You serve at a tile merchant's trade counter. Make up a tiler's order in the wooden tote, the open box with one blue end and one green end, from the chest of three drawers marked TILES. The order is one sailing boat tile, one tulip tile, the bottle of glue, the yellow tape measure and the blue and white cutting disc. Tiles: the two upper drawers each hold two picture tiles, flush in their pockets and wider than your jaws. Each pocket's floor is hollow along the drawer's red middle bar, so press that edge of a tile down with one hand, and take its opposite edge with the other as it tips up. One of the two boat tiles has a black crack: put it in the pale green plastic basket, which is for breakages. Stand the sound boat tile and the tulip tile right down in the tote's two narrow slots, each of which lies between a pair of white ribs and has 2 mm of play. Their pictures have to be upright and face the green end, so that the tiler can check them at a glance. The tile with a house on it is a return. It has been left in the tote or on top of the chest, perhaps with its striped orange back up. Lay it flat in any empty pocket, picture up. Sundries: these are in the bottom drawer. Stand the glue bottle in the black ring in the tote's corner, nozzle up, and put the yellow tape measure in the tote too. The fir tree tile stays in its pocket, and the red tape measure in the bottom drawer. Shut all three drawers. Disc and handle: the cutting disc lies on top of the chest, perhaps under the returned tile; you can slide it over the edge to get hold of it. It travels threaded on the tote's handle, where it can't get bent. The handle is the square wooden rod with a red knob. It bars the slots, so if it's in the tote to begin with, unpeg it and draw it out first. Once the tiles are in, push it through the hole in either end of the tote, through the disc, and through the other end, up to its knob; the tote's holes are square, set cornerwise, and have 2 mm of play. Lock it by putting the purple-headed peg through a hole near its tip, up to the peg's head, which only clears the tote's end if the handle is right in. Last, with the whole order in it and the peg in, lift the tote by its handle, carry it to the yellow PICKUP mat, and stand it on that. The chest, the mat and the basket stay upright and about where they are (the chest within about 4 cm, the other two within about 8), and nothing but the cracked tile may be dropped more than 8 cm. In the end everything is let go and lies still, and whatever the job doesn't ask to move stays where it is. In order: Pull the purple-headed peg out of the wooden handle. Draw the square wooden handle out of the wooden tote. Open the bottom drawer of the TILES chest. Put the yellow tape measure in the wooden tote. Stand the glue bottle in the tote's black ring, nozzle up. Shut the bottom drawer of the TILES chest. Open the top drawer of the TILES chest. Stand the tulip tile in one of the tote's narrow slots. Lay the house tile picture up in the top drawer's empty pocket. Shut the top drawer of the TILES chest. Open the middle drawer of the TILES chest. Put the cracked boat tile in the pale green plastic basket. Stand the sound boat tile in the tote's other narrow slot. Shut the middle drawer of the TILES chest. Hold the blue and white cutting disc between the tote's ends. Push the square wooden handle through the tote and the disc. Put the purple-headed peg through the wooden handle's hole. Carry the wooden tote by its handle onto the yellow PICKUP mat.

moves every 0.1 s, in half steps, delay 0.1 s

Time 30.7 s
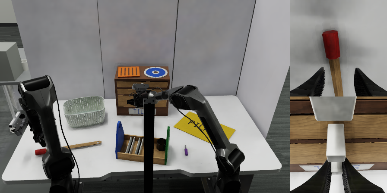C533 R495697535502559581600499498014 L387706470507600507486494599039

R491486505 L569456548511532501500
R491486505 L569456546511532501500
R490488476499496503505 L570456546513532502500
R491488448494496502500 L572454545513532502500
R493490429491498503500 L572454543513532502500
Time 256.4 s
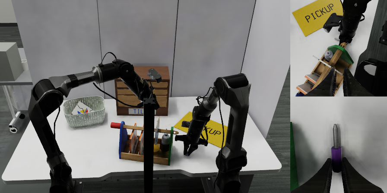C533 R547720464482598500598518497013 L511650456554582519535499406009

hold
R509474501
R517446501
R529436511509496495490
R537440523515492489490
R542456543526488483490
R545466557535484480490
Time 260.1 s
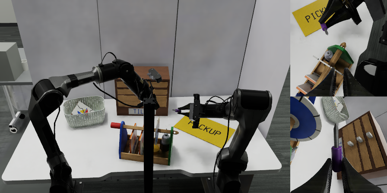C533 R535670480420534549500418558013 L511650456554582520535499406009

R501488504621450427490
R501488504621450427490
R501488504622450429490
R501488504622450429490
R497494497583466453490
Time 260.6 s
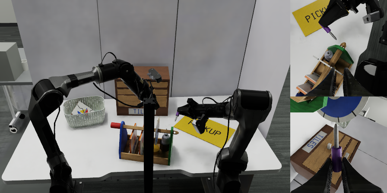C533 R535670480419534548449418473013 L511650456554582520535499406009

R494500494544482474490
R492506490515496493490
R496504493
R496504495
R496504495
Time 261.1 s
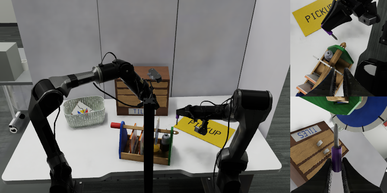C533 R534671478419534547443437447013 L511650456554582520535499406009

R496506495
R496506493
R497502497
hold
R503496503
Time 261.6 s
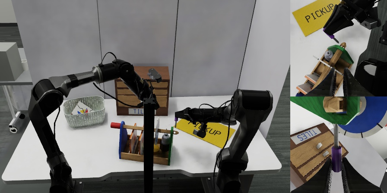C533 R533673476419534547443437447013 L511650456554582520535499406009

R503496503
R503496503
R503496503
R503498503
hold
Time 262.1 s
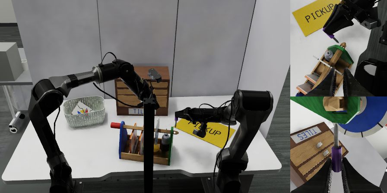C533 R533673476419533548443438447013 L511650456554582520535499406009

hold
R499502498499498498490
R499504498
R499506496497498499490
R500508494
R499512490
R497516486
R498516488
R498514488
R496514489
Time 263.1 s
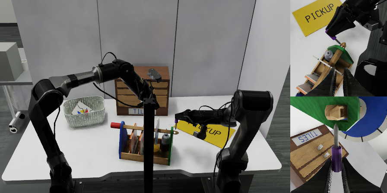C533 R533675474419535548442438447013 L511650456554582520535499406009

R497512491
R497512491
R496514487
R496514487
R494518483496496499490
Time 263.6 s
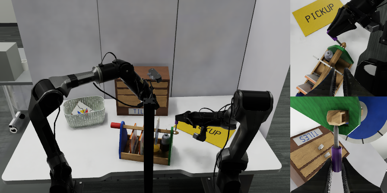C533 R533676474420533549442438447013 L511650456554582520535499406009

R493522479496494499490
R493524479496494499490
R494526475493494498490
R500500500500500500490
R500500500
